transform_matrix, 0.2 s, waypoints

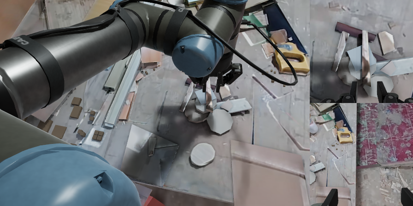R 372 -321 430, 47 2 -88, 1 -100 -2, 88. L 485 34 121, -3 3 -100, 17 -98 -4, 32. Camera 77 -2 767, 44 23 -86, 25 -96 -13
right matrix: 0.882 0.013 0.471 0.372 0.003 -1.000 0.021 -0.321 0.471 -0.017 -0.882 0.430; gripper: 0.088
left matrix: 0.985 0.172 -0.030 0.485 0.173 -0.984 0.034 0.034 -0.024 -0.039 -0.999 0.121; gripper: 0.032

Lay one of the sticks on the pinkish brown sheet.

left matrix: 0.985 0.172 -0.031 0.491 0.172 -0.985 -0.005 0.037 -0.031 0.000 -1.000 0.116; gripper: 0.031
